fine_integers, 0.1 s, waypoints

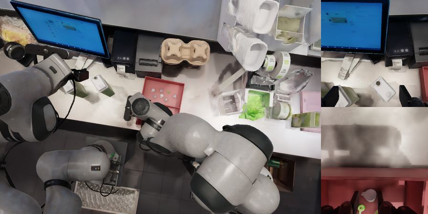R 250 99 20, 0 0 -100, 100 -3 0, 31. L 348 366 395, 46 2 -89, 0 -100 -3, 89. Camera 183 15 1104, 11 2 -99, 16 -99 0
25016,9891,2043,-22529,-21880,-11,3116,34797,36608,39512,-30271,166,-7403,8886

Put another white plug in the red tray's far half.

25125,9991,2045,-22529,-21909,-102,3154,34799,36608,39511,-30271,166,-7404,8896
